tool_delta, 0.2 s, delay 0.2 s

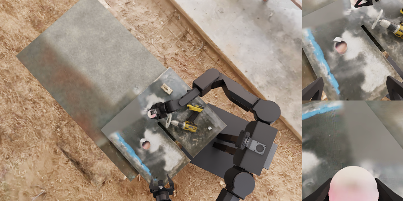R -5 1364 67, -73 64 -24, -31 1 95, 52. L 41 1167 -287, -13 71 70, 98 0 18, 79. Camera 1492, -1 99 11, 100 1 0

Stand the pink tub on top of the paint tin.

R521384528523500480493 L500500500500500500501
